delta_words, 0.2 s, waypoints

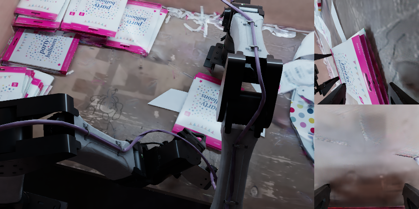R 200 816 537, 2 100 2, 93 -1 -36, 78. L 98 793 313, 58 60 55, -45 80 -39, 46. Camera 833, 0 88 47, 100 0 0

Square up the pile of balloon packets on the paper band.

R left 5 down 2 near 12 tipnear 1 tipleft 1 open 1 L down 4 away 2 tipaway 0 open 1
